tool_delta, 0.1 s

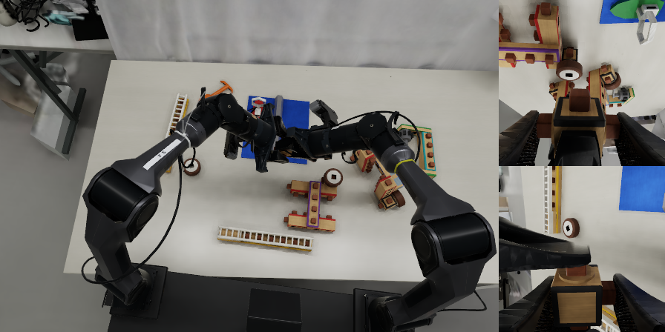R 104 752 370, -73 66 15, 67 74 -1, 42. L 96 746 370, 68 74 -1, 12 -10 99, 57. Camera 950, 2 92 39, 100 -2 0

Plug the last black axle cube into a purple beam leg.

R500500500500500500458 L500500500500500500520
